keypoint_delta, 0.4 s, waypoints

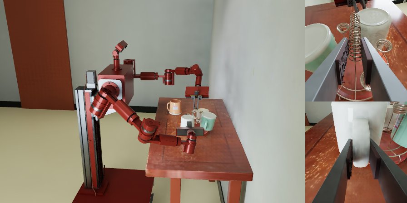R 228 772 1625, 5 27 96, 100 -2 -5, 18. L 294 695 1782, -18 56 -81, -96 9 27, 15. Base. Head 0 42. Camera 854, 0 34 94, 100 0 0

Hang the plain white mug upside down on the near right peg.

R500500500483500501517500499 L500501500515499496486501504 B500500499 E500499
